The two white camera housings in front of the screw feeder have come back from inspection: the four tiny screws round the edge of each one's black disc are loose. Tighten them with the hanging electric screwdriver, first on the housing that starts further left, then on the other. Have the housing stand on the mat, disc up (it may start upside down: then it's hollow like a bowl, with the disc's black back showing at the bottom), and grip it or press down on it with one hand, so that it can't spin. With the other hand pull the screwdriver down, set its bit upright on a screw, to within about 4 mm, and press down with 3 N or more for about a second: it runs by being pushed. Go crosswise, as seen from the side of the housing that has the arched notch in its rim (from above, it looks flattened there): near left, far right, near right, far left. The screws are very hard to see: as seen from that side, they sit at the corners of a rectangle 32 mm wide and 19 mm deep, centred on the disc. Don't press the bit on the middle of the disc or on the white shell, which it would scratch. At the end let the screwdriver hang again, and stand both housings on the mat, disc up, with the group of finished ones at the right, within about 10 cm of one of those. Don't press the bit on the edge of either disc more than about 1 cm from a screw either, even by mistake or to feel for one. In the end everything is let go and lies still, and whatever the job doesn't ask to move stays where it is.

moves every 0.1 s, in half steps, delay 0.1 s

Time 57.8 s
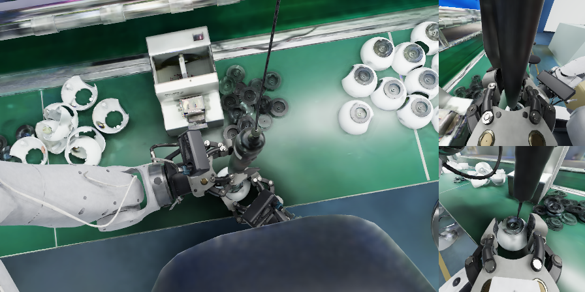C580 R503721276426508566567502575060e595689175 L516688281596501526526494404033e423617257

R500506498 L500492467
R502506498 L501502470
R502506498 L502506474
R500506498 L501506480
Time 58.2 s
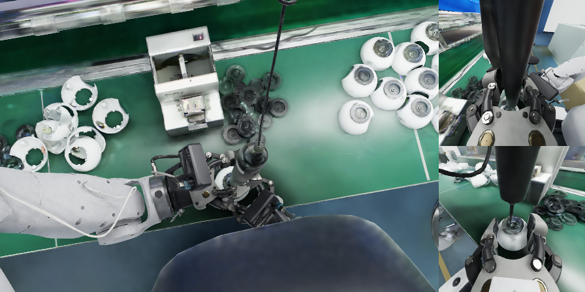C580 R503721276426508566567502575060e595689175 L517687275596500526526494404033e422616256

R500506498 L500508490
R502506498 L500512498
R502506498 L500514502
R500506498 L500510502
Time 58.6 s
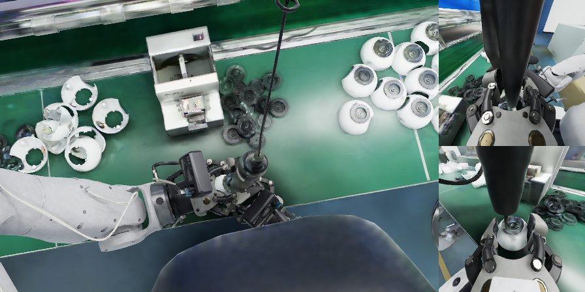C580 R503721276426508566567502575060e595689175 L517689273596500526526494404033e422618256

R500506498 L496506499
R502506498 L494508499
R502506498 L492510501
R500506498 L492512501
